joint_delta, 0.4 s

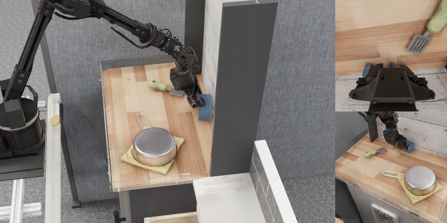R joints 12 30 11 -11 33 -150, 403 69 24, 36 -6 -93, 15 99 0, 31. Camera 203 -828 837, 10 72 -68, 99 -15 0

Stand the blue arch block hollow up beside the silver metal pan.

R499510494498494505482
